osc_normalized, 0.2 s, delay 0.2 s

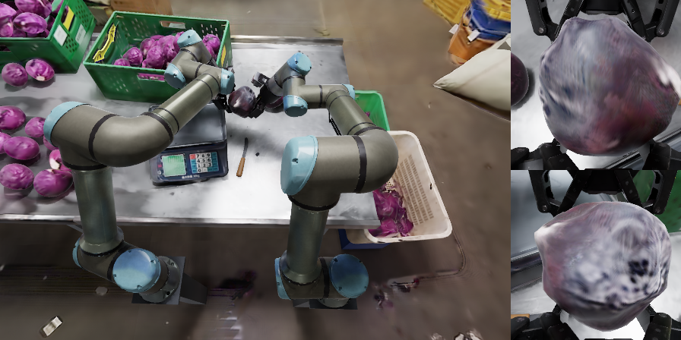R 644 -12 174, 14 51 -85, 96 -27 0, 74. L 665 72 172, -12 -44 -89, -96 27 0, 75. Camera -118 -44 1032, 48 1 -87, 3 -100 0

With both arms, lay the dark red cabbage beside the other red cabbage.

[0.017, -0.051, -0.043, -0.003, 0.002, -0.025, -0.69, 0.023, -0.052, -0.047, 0.000, -0.004, -0.023, -0.69]
